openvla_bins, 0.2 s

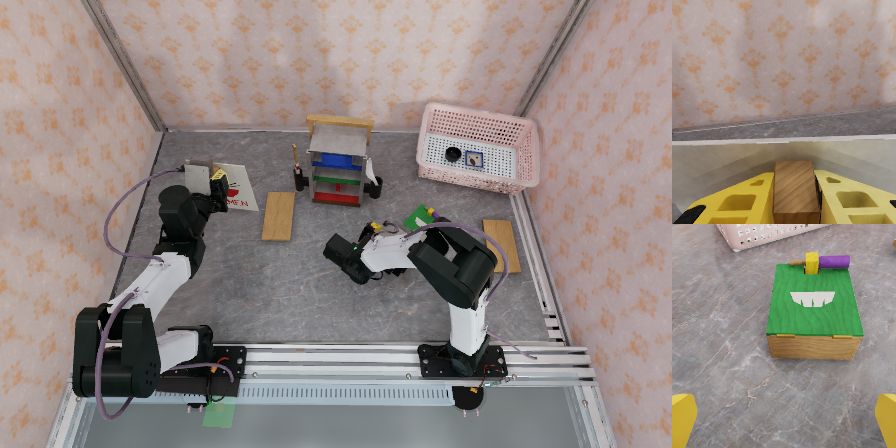R 154 44 1000, 55 -38 75, 77 58 -27, 93. L -287 -118 889, 13 -77 63, 99 11 -6, 18. Camera 939, 1 -50 -86

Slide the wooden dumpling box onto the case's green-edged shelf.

133 126 130 127 129 132 255 128 128 128 128 128 128 0
